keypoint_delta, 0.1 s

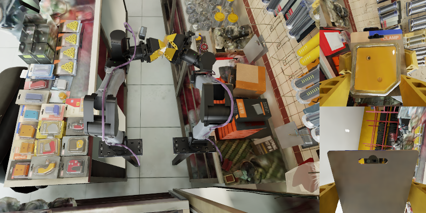R 49 685 534, -90 -19 39, -15 98 15, 88. L 23 691 513, 97 6 24, 12 -97 -23, 66. Camera 994, 2 94 35, 100 -3 0

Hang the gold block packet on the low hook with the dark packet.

R500500499498509501501491498 L500500500499509502501492498
